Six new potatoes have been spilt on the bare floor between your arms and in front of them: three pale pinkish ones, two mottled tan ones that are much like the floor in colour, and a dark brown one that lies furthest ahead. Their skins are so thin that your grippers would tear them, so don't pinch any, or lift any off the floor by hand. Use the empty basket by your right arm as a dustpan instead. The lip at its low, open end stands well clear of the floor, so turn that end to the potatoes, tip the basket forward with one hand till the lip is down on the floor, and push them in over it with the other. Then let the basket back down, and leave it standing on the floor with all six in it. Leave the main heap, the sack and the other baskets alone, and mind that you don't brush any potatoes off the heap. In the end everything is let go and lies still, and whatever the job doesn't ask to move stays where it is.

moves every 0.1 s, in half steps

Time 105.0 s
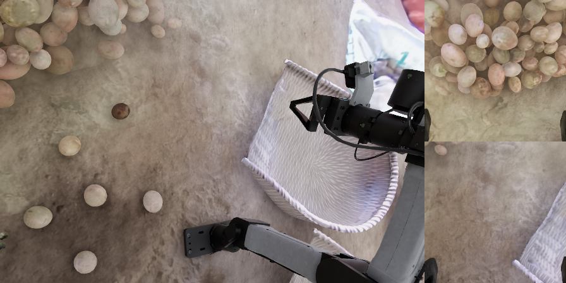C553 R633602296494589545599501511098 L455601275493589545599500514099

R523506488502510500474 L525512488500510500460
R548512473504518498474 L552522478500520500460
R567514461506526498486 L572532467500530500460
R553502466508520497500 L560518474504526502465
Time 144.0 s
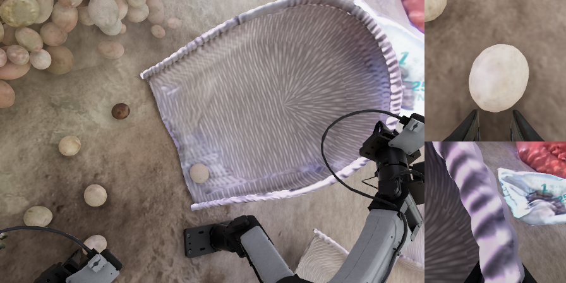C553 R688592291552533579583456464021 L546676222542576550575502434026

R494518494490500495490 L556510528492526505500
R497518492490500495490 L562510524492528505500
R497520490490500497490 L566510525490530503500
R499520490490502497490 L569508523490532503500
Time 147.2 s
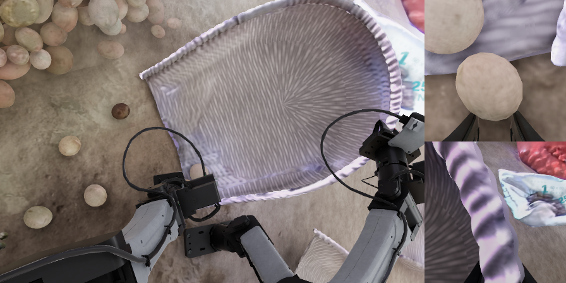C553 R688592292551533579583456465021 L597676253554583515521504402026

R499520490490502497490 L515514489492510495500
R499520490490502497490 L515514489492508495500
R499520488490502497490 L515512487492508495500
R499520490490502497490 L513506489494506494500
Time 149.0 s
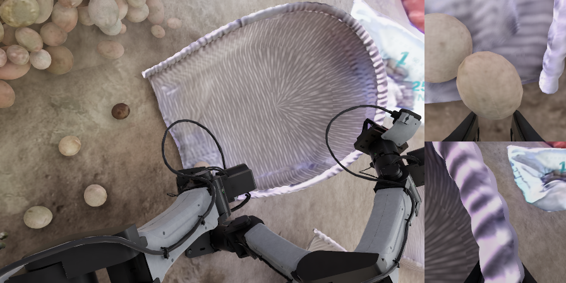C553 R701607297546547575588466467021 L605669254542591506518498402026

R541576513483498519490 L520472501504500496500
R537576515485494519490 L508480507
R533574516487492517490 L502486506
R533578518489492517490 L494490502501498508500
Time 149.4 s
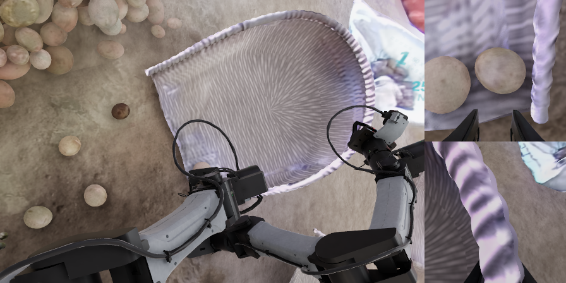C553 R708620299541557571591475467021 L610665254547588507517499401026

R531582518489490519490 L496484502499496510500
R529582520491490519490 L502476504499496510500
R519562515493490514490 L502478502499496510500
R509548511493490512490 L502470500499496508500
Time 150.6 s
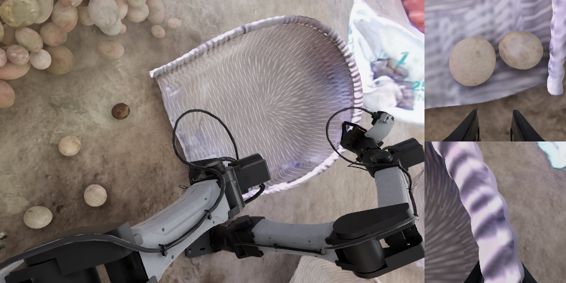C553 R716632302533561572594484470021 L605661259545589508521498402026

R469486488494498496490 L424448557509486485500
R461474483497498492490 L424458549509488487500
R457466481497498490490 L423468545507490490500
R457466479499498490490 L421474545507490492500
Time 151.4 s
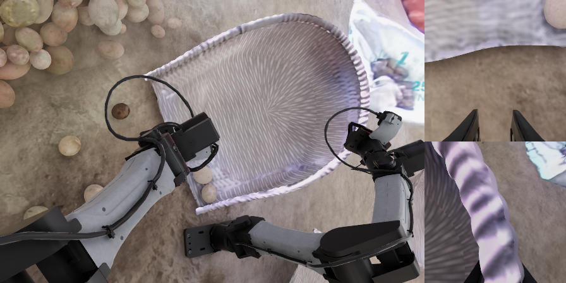C553 R709622299540557572592475469021 L580662275548587515533498406026

R459450487501498488490 L415480540506490494500
R461454487501498488490 L415482538506492494500
R463456483501498488490 L413484538504492494500
R463456483503498488490 L413484538504492496500
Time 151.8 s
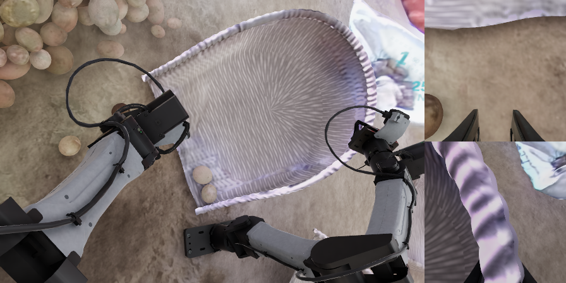C553 R705615298543553573590470469021 L567663282548586518538498408026

R463456481503498488490 L413486536504492496500
R463458483503498488490 L415486534506492496500
R465460484503498488490 L414488532504492496500
R467464484503498490490 L416488532504492496500
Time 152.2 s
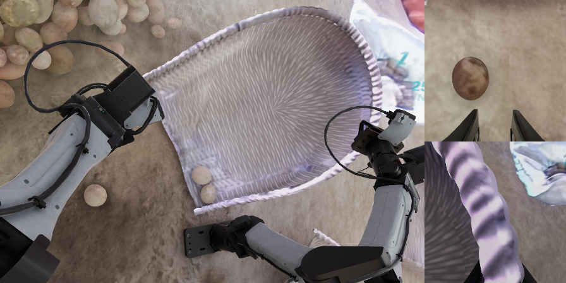C553 R701609297546549574588465468021 L554665290547585521544498410026

R467466482503498490490 L441514518504496498500
R465466482503498490490 L468540504
R469472486503498490490 L489538491
R467472486503496490490 L507540492
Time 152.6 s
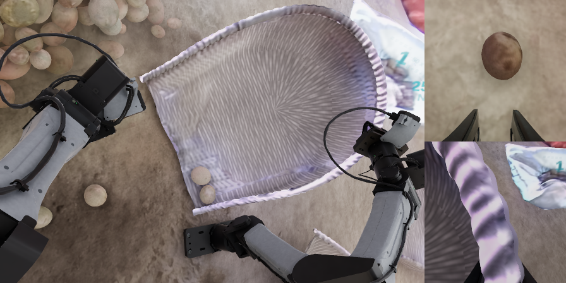C553 R698605295548546575587462467021 L548670293548584524545499411026

R465470486503496490490 L514540497
R463470483503498488490 L524538502
R461468483503498488490 L528532506
R467476486503498490490 L524514508
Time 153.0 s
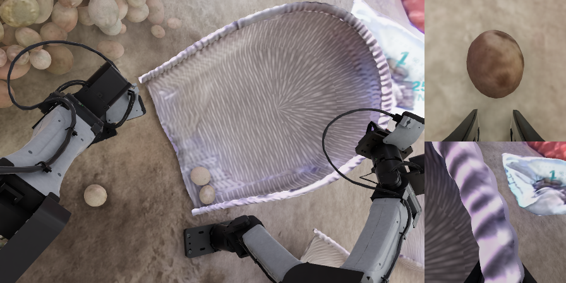C553 R694600293550541576585459467021 L552677294548585522543499410026

R471482486501498492490 L515498509
R475488486500498494490 L502496500500494500500
R475488486498500494490 L494500496498494502500
R479492488 L492500495498494504500
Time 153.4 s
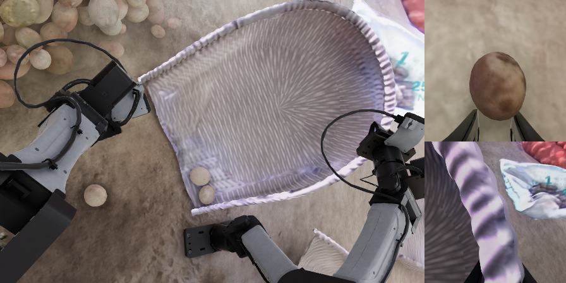C553 R691597292551538577583457466021 L555676295550583524543500410026

R479492490498498494490 L492502493498494504500
R481494491 L490502493498494504500
R479492488498498494490 L490502493498494504500
R477490488500498494490 L490502495498496504500
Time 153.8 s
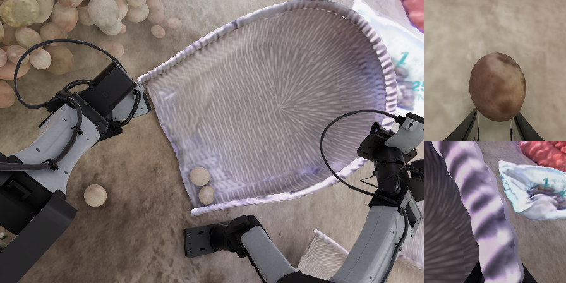C553 R690595291552537577583455465021 L555677295550583524544499410026

R477490490500498494490 L490502495
R480494493 L492500493
R486500495 L492500493
R490504495 L496498496
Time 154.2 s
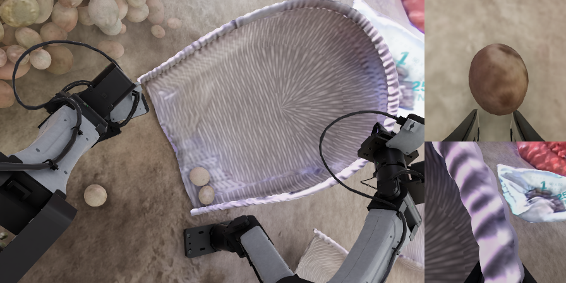C553 R689594291553535578582454465021 L554677294548585524545499411026

R490504495 L500494498
R490504495 L500494498
R492504497 L500494500
R492506497 L500494500
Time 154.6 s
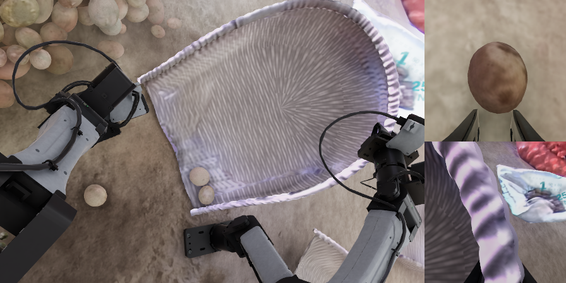C553 R688593290553535578582454465021 L553677294548585523545499411026

R492506497 L500494500
R494506500 L502494502
R494508500 L502494502
R494508500 L502496504
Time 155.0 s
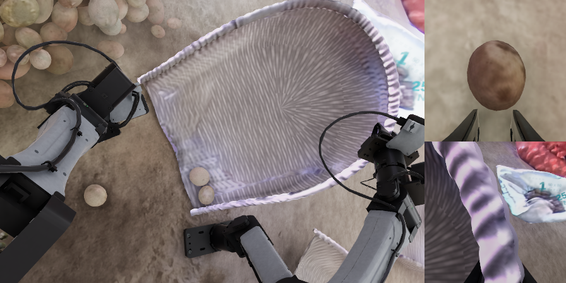C553 R688593290553534578582454465021 L553677294548585523545499411026

R494508500 L502496504
R494508500 L502498502
R494508500 L502498502
R494508500 L502498504
R494508500 L502498502
R494508500 L502498502
R494508500 L502498502
R494508500 L502498502
R494508500 L502498502
R494508500
R494508500
R490504497498498498490 L498504502502510500494
R486502495 L494508502502520500494
R482498493498498496490 L504508504502520500500
R482498493498498496490 L516510505500516500500
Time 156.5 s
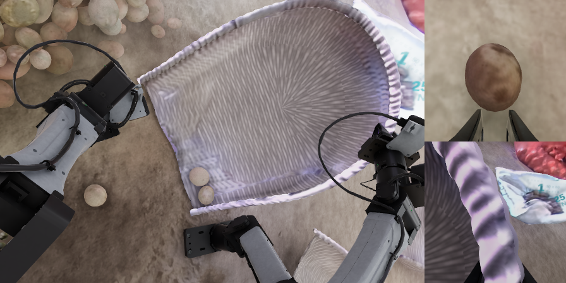C553 R687592289553533578581453464021 L554676294549584523540502408020

R486502495 L529510510498510500500
R492508497 L537516511494508502500
R494508502 L539528511492506503500
R494508502 L542534505490504503500
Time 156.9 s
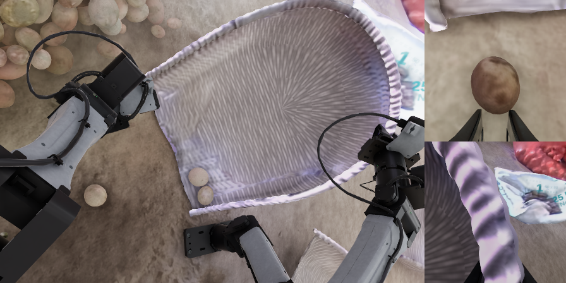C553 R686591289554533578580453464021 L559673299552582524537503407020

R494508502 L546538503492504503500
R494508502 L544540505492500503500
R494508502 L530542504492498505500
R494508502 L526548500490498505500
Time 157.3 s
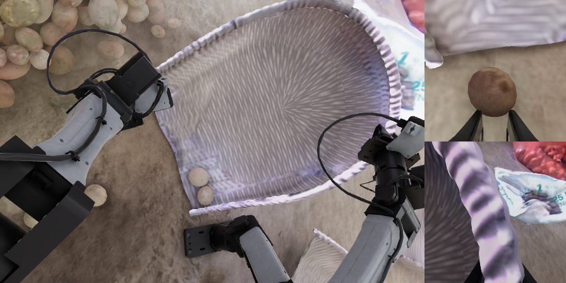C553 R686591289554533578580453464021 L566671301554581524536503407020

R494508502 L522552500489498507500
R494508502 L522554502489498507500
R494506502 L510558497489498509500
R494508502 L504560494489496511500
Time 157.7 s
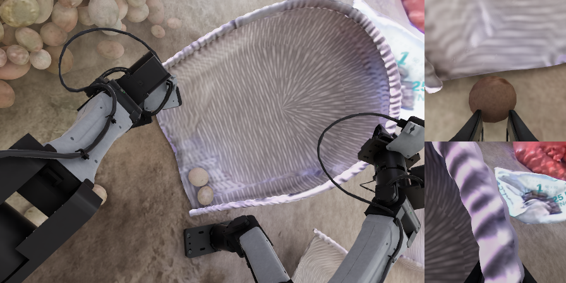C553 R686591289554533578580453464021 L571670302556579524535503406020

R494508502 L500562494487496511500
R494508502 L506562496487496511500
R494506502 L506562496487496511500
R494508502 L504564494487496513500
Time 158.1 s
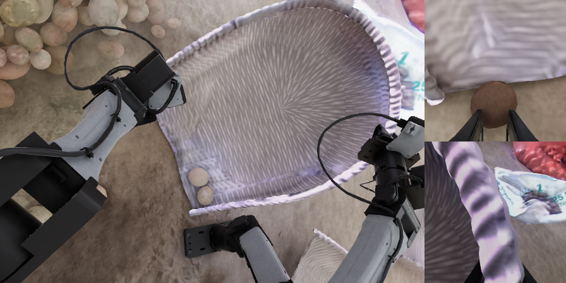C553 R686592289554533578580453464021 L573670303557578524535503407020

R494506502 L499566490487498513500
R494506502 L497568490489498513500
R494506502 L497566490489498511500
R494506502 L497566492489498511500
R494506502 L497566490489498511500
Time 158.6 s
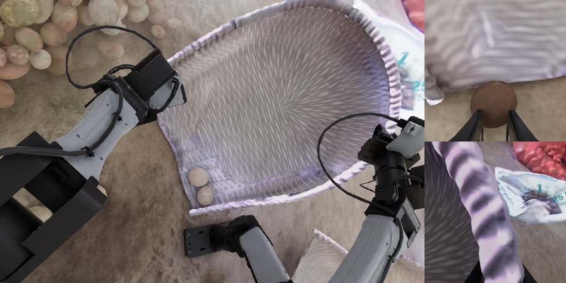C553 R686592289554533578580453464021 L573670303556579524536502407020

R494506502 L497568490491498511500
R494506502 L497566490491498511500
R494506502 L497566492491498511500
R494506502 L495550490487500511500
R494508502 L493532487485502509500
R494506502 L465514480485502509500
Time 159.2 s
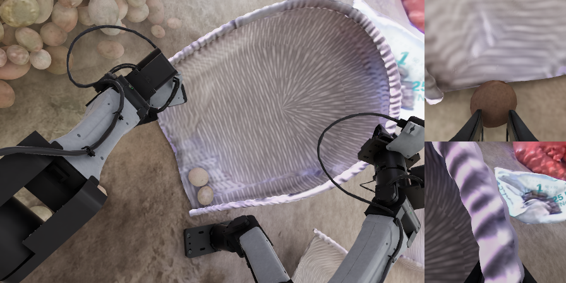C553 R686592289554533578580453464021 L573670303556580523535502407020

R494506502 L442494470487502507500
R494508502 L445492458485490509500
R494506502 L455486457487478511500
R494508502 L477486462489468511500
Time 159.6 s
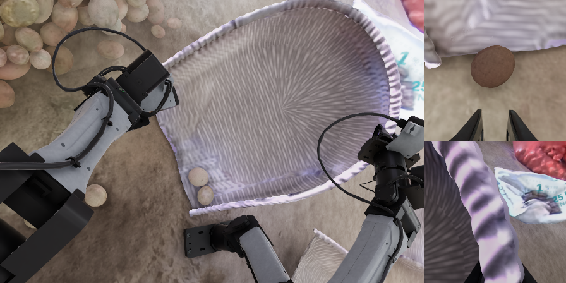C553 R686592289554533578580453464021 L566667298552583522540499408020

R494506502 L479498462489462515500
R494506502 L479508460487460515500
R494506502 L474510466487462515500
R494506502 L474510476489464513500
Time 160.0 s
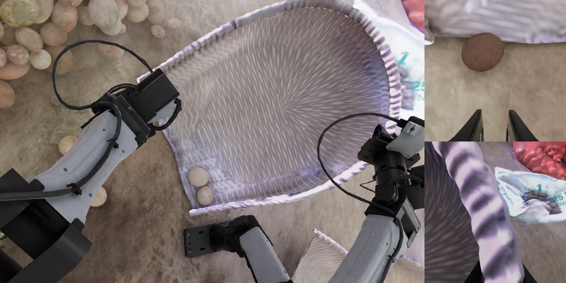C553 R686592289554533578580453464021 L565666293545586526554498416020

R494506502 L477508486491472511500
R494506502 L479508487493476512500
R494506502 L479508483493476512500
R494506502 L479506479493476512500
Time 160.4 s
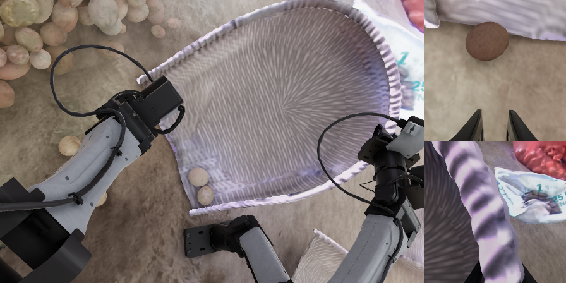C553 R686592289554533578580453464021 L564665291539587528562497422020

R494506502 L480504477493476512500
R494506502 L479506483493480510500
R494506502 L481510489495486510500
R494506502 L482512493495490510500
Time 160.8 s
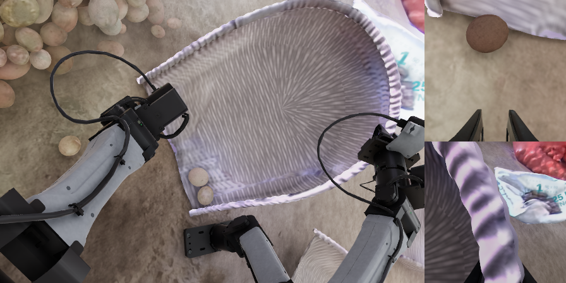C553 R686592289554533578580453464021 L564665289536588530568497426020

R494506502 L484512495495492508500
R494506502 L486512493497494508500
R494506502 L488510495498496506500
R494506502 L490510495498498506500
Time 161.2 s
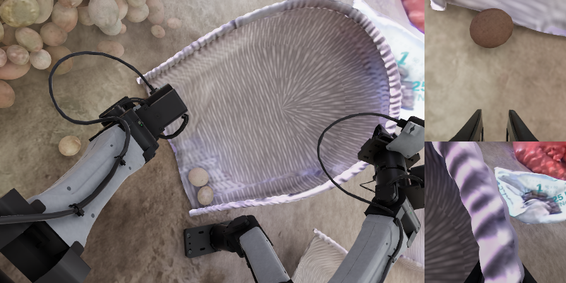C553 R686592289554533578580453464021 L563665289534589530569498428020

R494506502 L492508495
R494506502 L494506496
R494506502 L498504498
R494506502 L500504498
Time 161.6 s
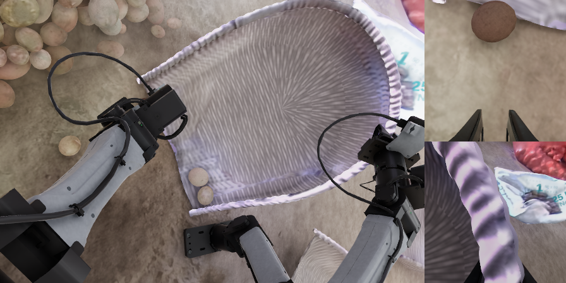C553 R686592289554533578580453464021 L562666288532590529570498428020

R494506502
R494506502
R494506502 L498488500502500502500
R494506502 L498472498502498502500
R494506502 L477468478
R494506502 L462460463
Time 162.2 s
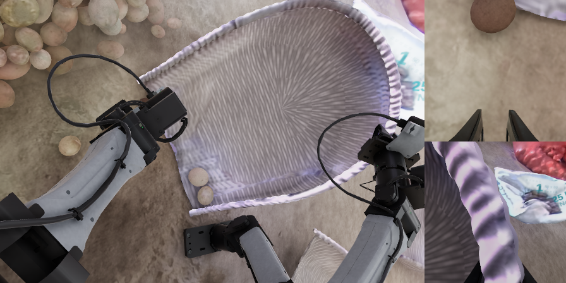C553 R686592289554533578580453464021 L559665286530591529570499429020

R494506502 L484468493513504489500
R494508502 L518486529519510479500
R494506502 L552502566526516472500
R494506502 L565512577528522468500
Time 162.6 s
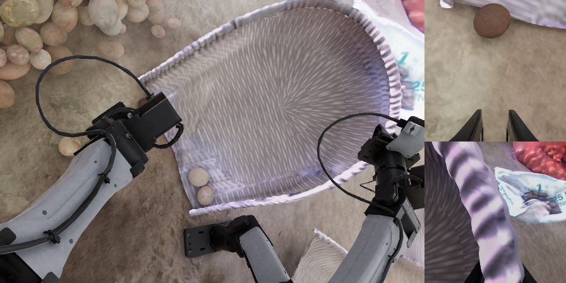C553 R686592289554533578580453464021 L560661287538586535568500426020

R494506502 L550540562522518475500
R494506502 L533558538513514485500
R494506502 L523562518509510491500
R494506502 L527550518507508492500
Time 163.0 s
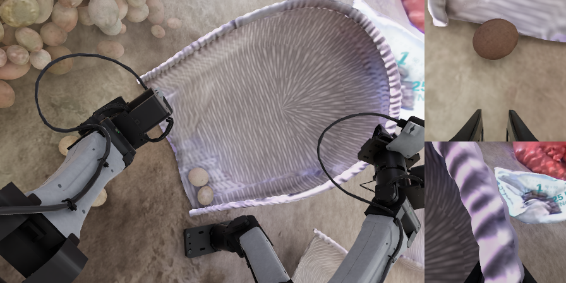C553 R686592289554533578580453464021 L563670292544582538565501424020

R494506502 L531538522505506492500
R494506502 L530530524505506492500
R494506502 L530522526505506492500
R494506502 L534510526505506492500
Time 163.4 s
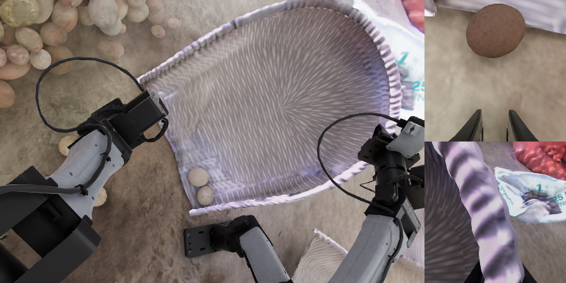C553 R686592289554533578580453464021 L564676293543582537564501423020

R494508502 L536502529505506490500
R494506502 L536502527505506492500
R494506502 L532506524505504492500
R494506502 L531510522502504494500
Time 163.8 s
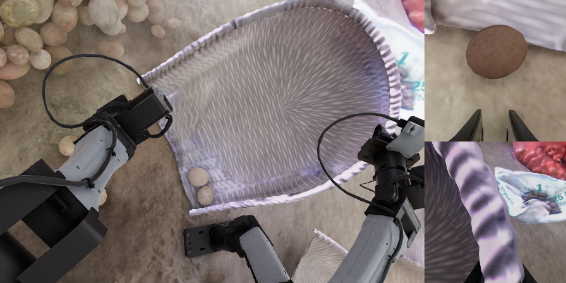C553 R686592289554533578580453464021 L567676295545581538564501423020

R494506502 L523510520502504494500
R494506502 L519506517502504494500
R494506502 L517502515502504494500
R494506502 L517502513502504494500
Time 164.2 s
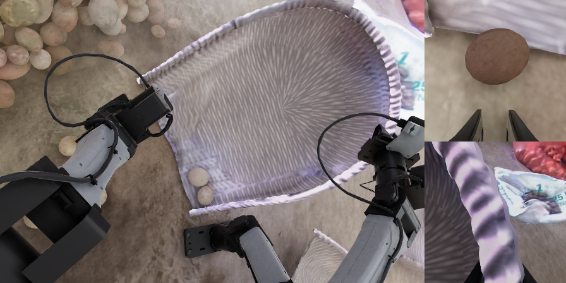C553 R686592289554533578580453464021 L568677296545581538564501423020

R494506502 L517502513502504494500
R494506502 L513502509502504496500
R494506502 L510500505
R494506502 L506498502
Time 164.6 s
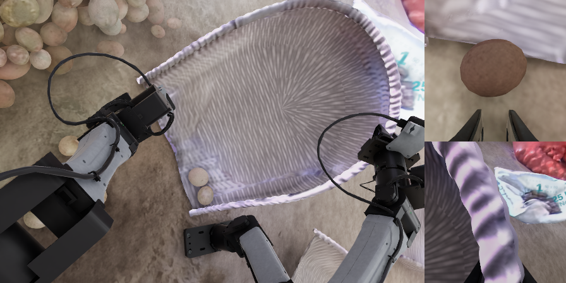C553 R686592289554533578580453464021 L570677297547580538563500422020

R494506502 L504498502
R494506502
R494506502
R494506502
R494506502
R494506502
R494506502 L494504500
R494506502 L492508499
R494506502 L498510504
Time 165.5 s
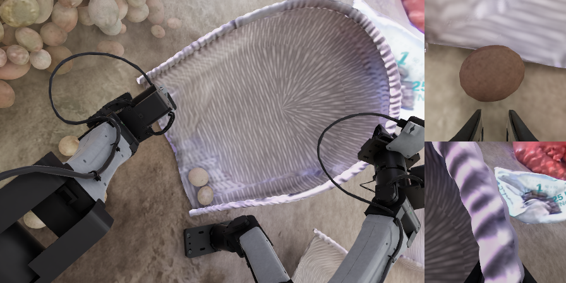C553 R686592289554533578580453464021 L571677298548579538562500422020

R494506502 L504512506
R494506502 L504512506
R494506502 L507508509
R494506502 L505508508
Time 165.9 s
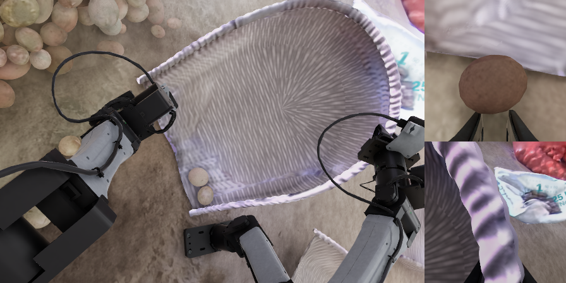C553 R686592289554533578580453464021 L572677299548579539562501422020

R494508502 L507510509
R494506502 L507510509
R494506502 L508510507
R494506502 L508508507
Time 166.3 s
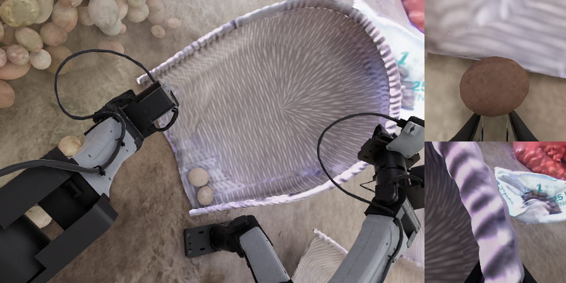C553 R686592289554533578580453464021 L572677299547580538562500422020

R494506502 L508508507
R494506502 L508510507
R494506502 L508510507
R494506502 L507508509
R494506502 L507508509
R494506502 L508508507
R494506502 L515492513498500504500
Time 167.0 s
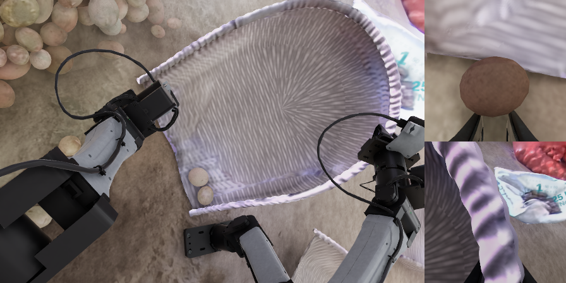C553 R686592289554533578580453464021 L572677299546581537562500422020

R494506502 L521476517493500510500
R494506502 L530460526489498513500
R494506502 L540442535491498513500
R494506502 L551426542498500506500
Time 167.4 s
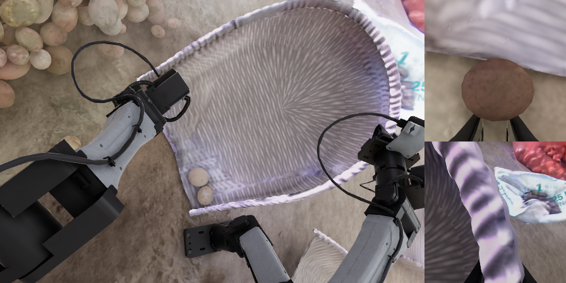C553 R686592289554533577580453464021 L572676300534591526563499422020

R494506502 L561412550506500496500
R492508503 L567404551517500485500
R490508503498494500490 L570398553524500476500
R490508503498494500490 L559404538524500474500
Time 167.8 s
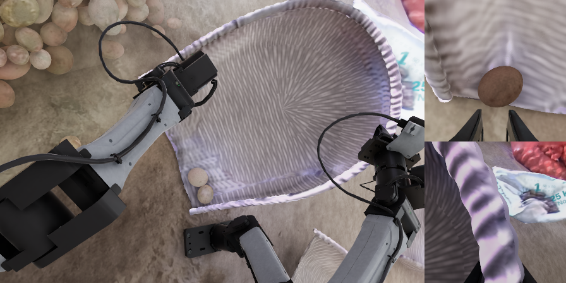C553 R687591288555532577580452463021 L580663308538587532563500422020

R490508503498494500490 L527430514513500485500
R492508505498494500490 L483464483505504492505
R492508505498494500490 L454470467504508494505
R492508505498494500490 L429474453502512494500
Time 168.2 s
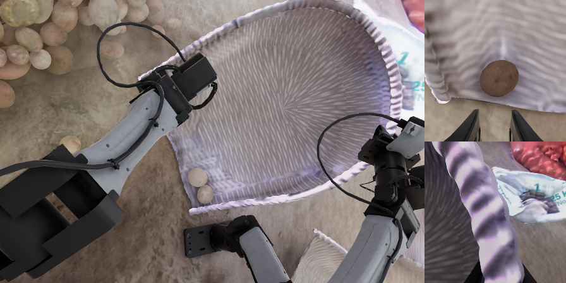C553 R687591288555532577580452463021 L578663305540586531561500421024

R492508505498494500490 L446460466507512492500
R492508505498494500490 L448454476509512489500
R492508505498494500490 L444462474511514491500
R492508505498494500490 L429474459507516492500
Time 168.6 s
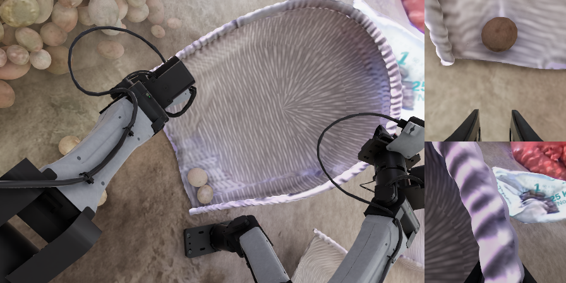C553 R687591288555532577580452463021 L568662299543586529556500417024

R492508505498494500490 L444474466506514494500
R492508505498494500490 L446472468507514492500
R492508505498494500490 L444474466507516492500
R492508505498494500490 L429482453504516494500
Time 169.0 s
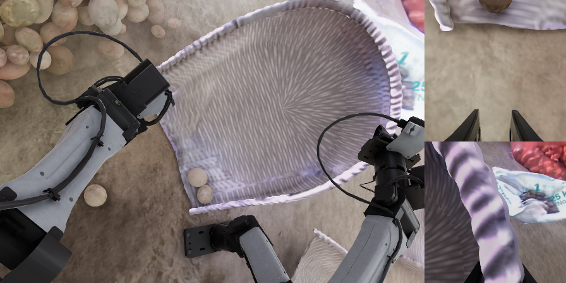C553 R687591288555532577580452463021 L558662293545585526551499414024

R492508505498494500490 L440480464504514494500
R492508505498494500490 L443482462506514494500
R492508505498494500490 L441484460507516492500
R492508505498494500490 L427490449504518494500
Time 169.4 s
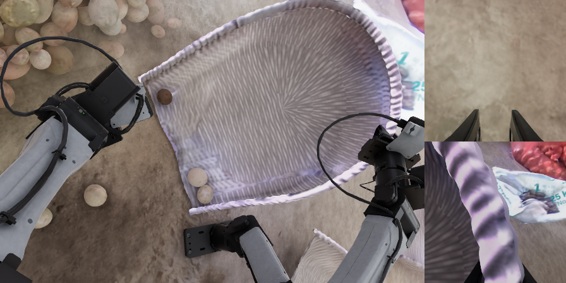C553 R687591288555532577580452463021 L547663288547585524546500411024

R492508505498494500490 L443486460502516494500
R492508505498494500490 L445486460504516494500
R492508505498494500490 L441490452502518496500
R492508505498494500490 L426498441500518498500
